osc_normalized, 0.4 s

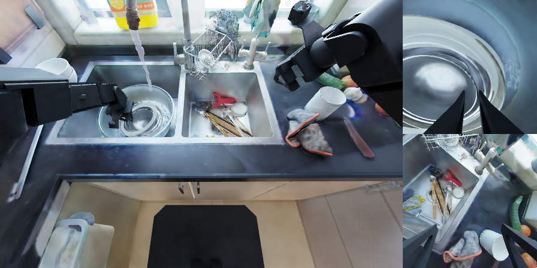R 560 -213 403, 61 5 -79, 51 -79 34, 99. L 623 356 80, 0 -3 -100, -4 100 -3, 21. Base. Camera 217 24 655, 50 0 -87, 0 -100 0

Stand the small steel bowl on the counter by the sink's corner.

[0.000, 0.000, 0.000, 0.000, 0.000, 0.000, -0.99, -0.009, 0.003, -0.004, -0.004, 0.009, 0.003, 1.00, 0.000, 0.000, 0.000]
